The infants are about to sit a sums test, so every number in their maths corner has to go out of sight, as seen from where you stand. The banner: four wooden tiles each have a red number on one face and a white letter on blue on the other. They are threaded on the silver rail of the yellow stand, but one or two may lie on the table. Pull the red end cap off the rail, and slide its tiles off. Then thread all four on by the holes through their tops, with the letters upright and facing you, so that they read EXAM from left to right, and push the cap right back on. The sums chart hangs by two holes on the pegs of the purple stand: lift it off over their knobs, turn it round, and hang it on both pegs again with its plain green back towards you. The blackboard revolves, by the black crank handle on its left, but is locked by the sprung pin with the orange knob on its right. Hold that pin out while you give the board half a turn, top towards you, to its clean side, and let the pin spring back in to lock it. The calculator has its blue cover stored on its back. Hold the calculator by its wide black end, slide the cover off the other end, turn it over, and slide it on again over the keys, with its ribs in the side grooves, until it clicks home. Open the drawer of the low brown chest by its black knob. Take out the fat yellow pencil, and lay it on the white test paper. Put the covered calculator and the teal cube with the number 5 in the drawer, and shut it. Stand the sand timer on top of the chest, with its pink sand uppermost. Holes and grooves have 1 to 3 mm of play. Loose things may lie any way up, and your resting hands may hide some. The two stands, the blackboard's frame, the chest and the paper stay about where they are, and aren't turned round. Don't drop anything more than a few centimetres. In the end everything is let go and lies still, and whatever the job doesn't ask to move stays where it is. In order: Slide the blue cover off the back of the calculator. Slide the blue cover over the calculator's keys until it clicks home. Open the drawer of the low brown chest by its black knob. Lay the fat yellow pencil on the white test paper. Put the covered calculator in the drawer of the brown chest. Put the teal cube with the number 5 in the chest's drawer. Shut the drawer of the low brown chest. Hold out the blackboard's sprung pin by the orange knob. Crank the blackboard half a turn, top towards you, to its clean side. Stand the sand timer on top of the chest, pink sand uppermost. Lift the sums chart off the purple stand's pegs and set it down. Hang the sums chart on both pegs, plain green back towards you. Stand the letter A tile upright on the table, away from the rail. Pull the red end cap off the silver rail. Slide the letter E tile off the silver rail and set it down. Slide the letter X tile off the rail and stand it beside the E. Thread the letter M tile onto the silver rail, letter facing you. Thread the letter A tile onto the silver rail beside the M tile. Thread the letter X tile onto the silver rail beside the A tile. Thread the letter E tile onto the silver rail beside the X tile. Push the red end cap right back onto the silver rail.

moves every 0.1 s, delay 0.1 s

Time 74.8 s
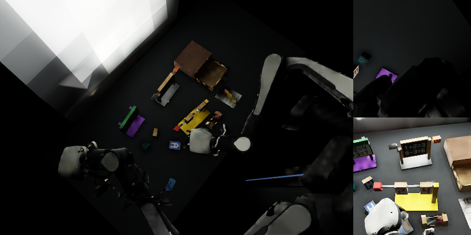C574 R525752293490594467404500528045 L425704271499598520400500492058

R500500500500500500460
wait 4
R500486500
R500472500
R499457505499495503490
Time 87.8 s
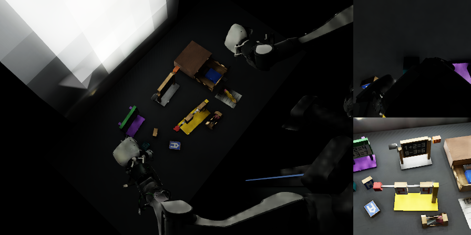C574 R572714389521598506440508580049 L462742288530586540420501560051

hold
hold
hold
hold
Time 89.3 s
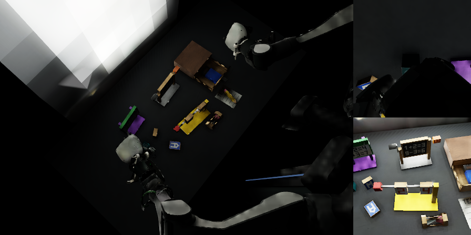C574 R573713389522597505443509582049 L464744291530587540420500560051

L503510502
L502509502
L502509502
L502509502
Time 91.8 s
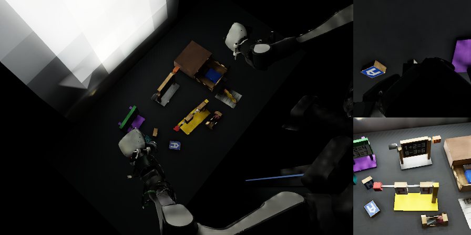C574 R573713389522597505443509582049 L470734298539583540426502567027

L519470534506513495490
L517477531505510497490
L515481528504508498490
L519483530503507496490
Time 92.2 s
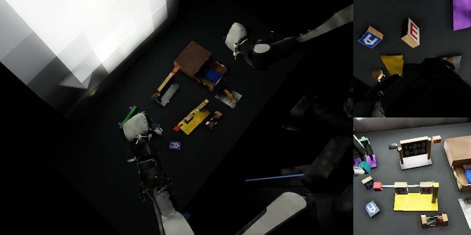C574 R573713389522597505443509582049 L477725308550577539436502577027

L521486531501506496490
L521486532501505496490
L522488533499504496490
L523491533497503496490
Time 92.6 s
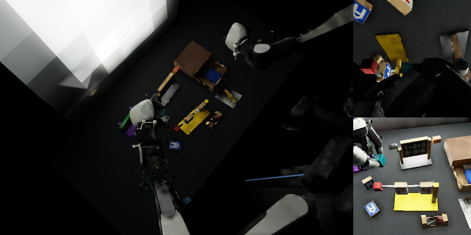C574 R573713389522597505443509582049 L485720319557574535442506581027

L525492534496503495490
L527495534494503494490
L528497534492503494490
L529497536492501492490
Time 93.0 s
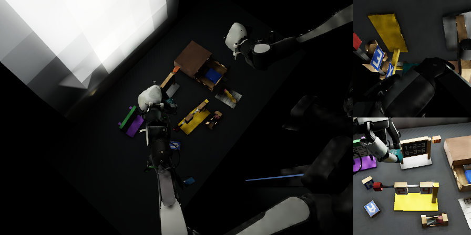C574 R573713389522597505443509582049 L493719330562574528445516582027

L519498525496501496490
L519501523497501499490
L521504526496500499490
L523506530496500500490
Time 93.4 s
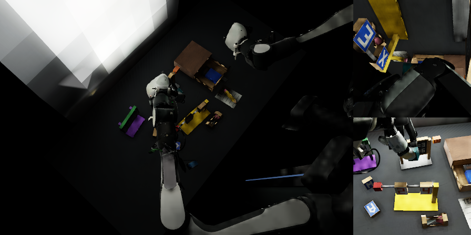C574 R573713389522597505443509582049 L501719341566572522445526579027

L520503522
L521505521499501502490
L522507525499498502490
L523509528499498503490
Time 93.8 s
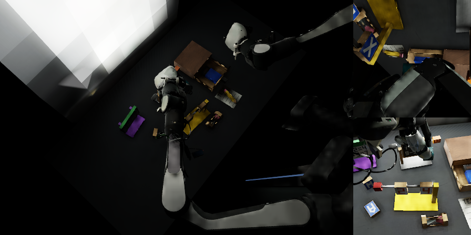C574 R573713389522597505443509582049 L508720349566571523443528578027

L529510530501499503490
L529511530502499503490
L529513529501499504490
L528515529501497504490
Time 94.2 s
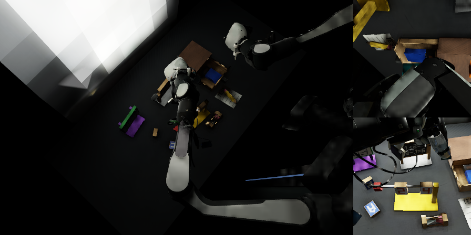C574 R573713389522597505443509582049 L517723360563572528439524576027

L528515529503497505490
L529515529503498505490
L530514527502497507490
L531513527501496508490
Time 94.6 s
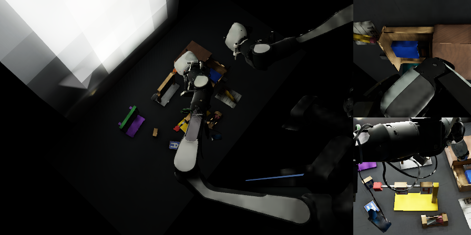C574 R573713389522597505443509582049 L526728372556575536432516571027

L533513527501496508490
L525508518501498504490
L525505514499498506490
L521503513498496508490
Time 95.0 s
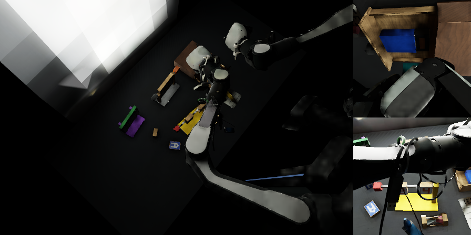C574 R573713389522597505443509582049 L535732380547579539427510568027

L519502513499495509490
L523502512499498506490
L519501509499499504490
L510500505
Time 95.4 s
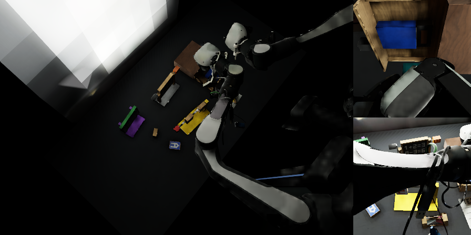C574 R573713389522597505443509582049 L541733383538584539424505564027

L503500502
L498499501
L498499500
hold
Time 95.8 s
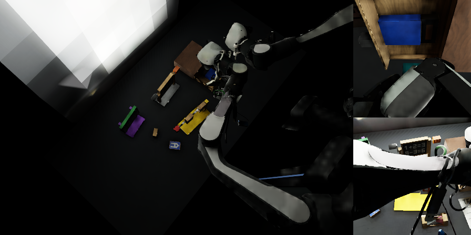C574 R573713389522597505443509582049 L543733384537584539423504564027

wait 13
L491502496503502493490
L482503493506505486490
L471502488505506485490
L466500486504505485490
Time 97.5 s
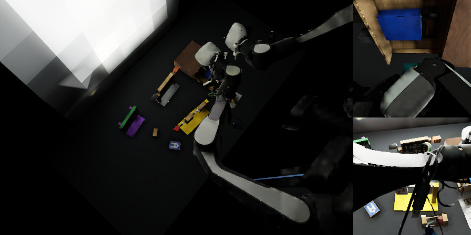C574 R573713389522597505443509582049 L542732384550577541428509569027

L481502493506503493490
L498506500508502502490
L516508504501500510490
L527508505494496513490
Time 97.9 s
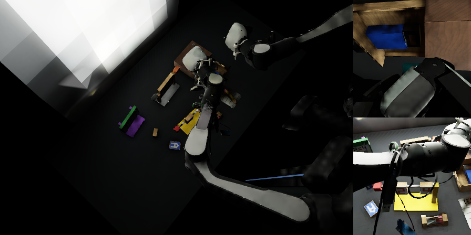C574 R573713389522597505443509582049 L533733382553571547429507570027

L531501507493494511490
L529494509494496508490
L525493509495497506490
L515496506498498503490
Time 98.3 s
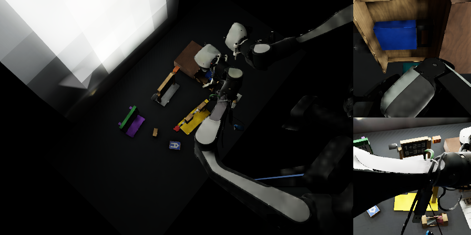C574 R573713389522597505443509582049 L542733384537583541424502565027

L507499503
L503500500
hold
hold
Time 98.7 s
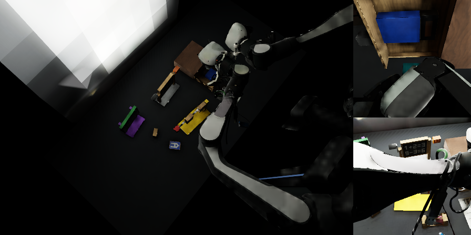C574 R573713389523597505444509582049 L544733385536583542424501564027

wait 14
L494504498503503493490
L488508495507506487490
L480509491508508486490
L476508489506508487490
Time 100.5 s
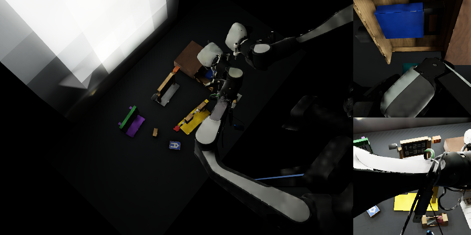C574 R573713389523597505444509582049 L544733385550574544429506570027

L480503492504505494490
L485499495502502501490
L498498501498496508490
L511499504494493512490
